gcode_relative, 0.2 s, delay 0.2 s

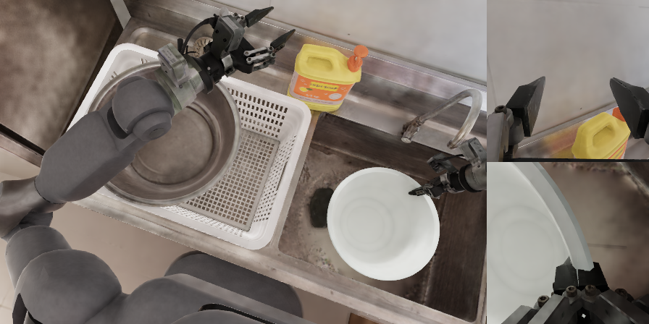R 489 -377 128, -11 29 -95, 76 -59 -27, 5. L 559 114 560, 85 -52 -2, -52 -85 1, 60. Camera 134 51 1078, 28 6 -96, 34 -94 3

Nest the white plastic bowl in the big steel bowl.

T1 G91 G1 X-2.5 Y-0.1 Z14.9 A0.4 B1.4 C-0.5 S0.0
T2 G91 G1 X8.1 Y-11.0 Z5.6 A1.3 B0.5 C-1.9 S59.6
